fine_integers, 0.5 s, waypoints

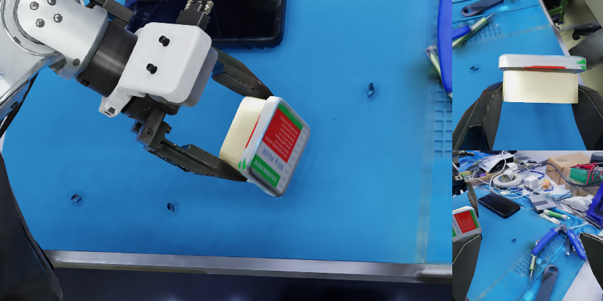R 242 -199 156, 69 69 -21, 70 -71 -5, 82. L 247 -1 73, -22 -74 -63, -96 29 0, 55. Camera 7 -202 708, 32 31 -90, 14 -95 -27
24167,-19852,15617,-19759,-7627,-15587,8180,24709,-102,7284,14018,-18810,6612,5452

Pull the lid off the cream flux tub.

24086,-6830,14162,-14237,-11599,-12855,8180,24946,1326,10526,11543,-13301,10817,1335
